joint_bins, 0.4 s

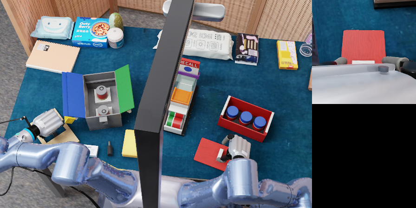R joints 6 -96 0 -123 -60 90 -40, 262 -218 60, 15 62 -77, 97 -23 0, 59, tips -23 68 137, -29 143 136, -29 83 76, -47 87 73, -63 88 64. L joints -4 -74 -3 -49 127 80 5, 262 463 45, 5 5 -100, 73 -69 1, 27, tips 32 84 133, 38 131 131, 36 85 76, 53 87 71, 71 91 66. Camera -339 -48 1463, 48 7 -87, 15 -99 0

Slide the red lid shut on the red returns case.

128 124 127 139 127 125 135 168 128 128 128 128 128 128 128 128 128 128 128 128 128 128 128 128 128 128 128 128 128 128 65 128 128 128 128 128 128 128 128 128 128 128 128 128 128 128
